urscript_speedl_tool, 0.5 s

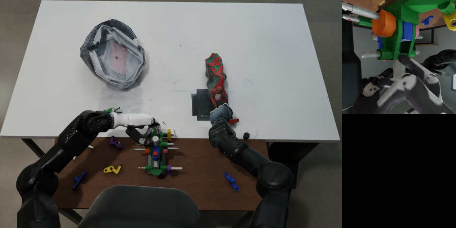R 211 1084 561, -1 100 -1, -34 0 94, 38, tips -75 85 152, -81 141 162, -83 101 130, -110 121 131, -96 103 84. L -45 931 420, 69 27 -67, 70 -1 72, 20, tips 65 99 154, 69 143 159, 74 111 130, 101 133 132, 88 112 84. Camera 1102, 1 87 49, 100 -1 0

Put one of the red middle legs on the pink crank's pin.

speedl(in_tool([0.000, -0.002, 0.026, 0.00, 0.00, 0.00]), a=5) # right
rq_move(158) # right
set_thumb([0.000, 0.000, 0.000]) # right
set_index([0.000, 0.000, 0.000]) # right
set_middle([0.000, 0.000, 0.000]) # right
set_ring([0.000, 0.000, 0.000]) # right
set_little([0.000, 0.000, 0.000]) # right
speedl(in_tool([0.000, 0.000, -0.001, 0.00, 0.00, 0.00]), a=5) # left
rq_move(255) # left
set_thumb([0.000, 0.000, 0.000]) # left
set_index([0.000, 0.000, 0.000]) # left
set_middle([0.000, 0.000, 0.000]) # left
set_ring([0.000, 0.000, 0.000]) # left
set_little([0.000, 0.000, 0.000]) # left
